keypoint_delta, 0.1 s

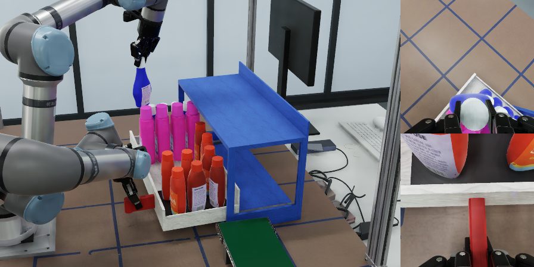R -196 939 1451, 30 95 8, 27 0 -96, 18. L -209 597 1823, -28 94 18, 53 0 85, 32. Camera 1005, 0 43 90, 100 0 0

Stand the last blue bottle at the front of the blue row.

R501496500505500484495500518 L482564532460499439513499488
